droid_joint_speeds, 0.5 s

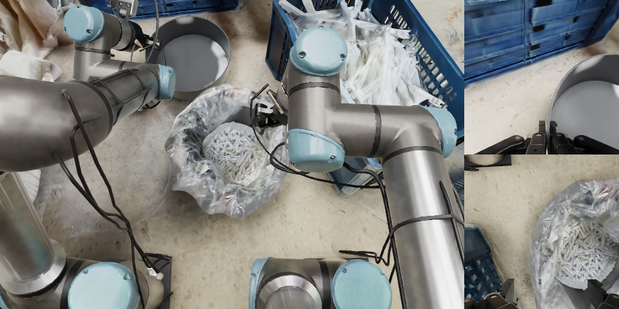R joints 87 -113 126 -103 -87 2, 325 -111 213, 2 5 -100, 9 99 5, 88. L joints 81 -62 114 -171 -102 -172, 659 219 62, 44 -27 -86, -36 -93 11, 6. Camera 14 -4 978, 32 0 -95, -1 -100 -1

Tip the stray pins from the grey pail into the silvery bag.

[0.01, 0.01, 0.01, -0.01, 0.00, 0.01, 0.00, 0.01, 0.02, 0.00, -0.02, -0.03, 0.02, 1.00]
